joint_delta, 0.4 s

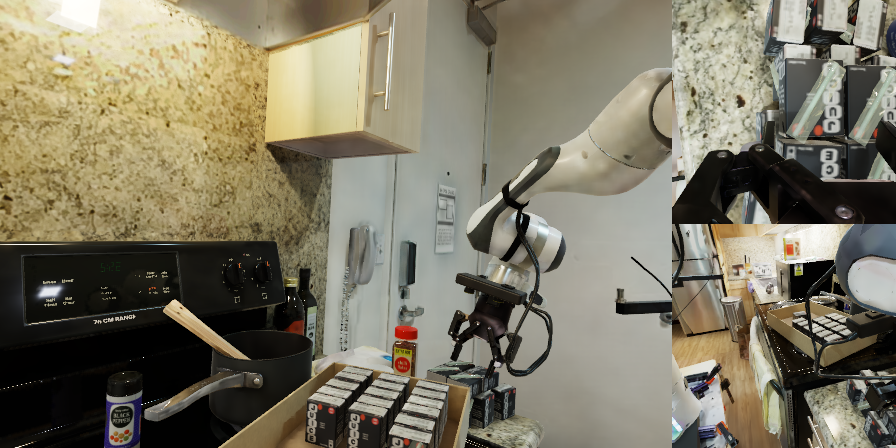R joints -18 16 -30 -115 37 122 38, 462 -363 39, 27 29 -92, 94 -30 18, 75. Camera 330 532 325, 46 -89 0, -89 -46 5

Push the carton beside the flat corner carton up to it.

R514490483480444562528499
